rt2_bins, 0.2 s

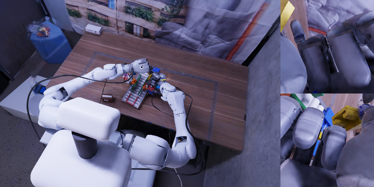R 597 -26 186, 25 96 -15, -47 26 84, 26, tips -49 -146 239, -47 -183 240, -19 -136 143, 4 -133 146, 21 -137 140. L 606 -7 212, 82 10 -57, 42 -77 48, 24, tips -80 149 215, -79 182 216, -35 142 113, -14 142 110, 7 145 107. Camera -170 -242 1221, 48 18 -86, 34 -94 0

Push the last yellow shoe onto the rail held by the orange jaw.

0 128 128 128 128 128 128 255 128 128 128 128 128 128 128 128 128 128 128 128 128 128 128 132 126 125 128 128 128 192 128 128 128 128 128 128 128 128 128 128 128 128 128 128 128
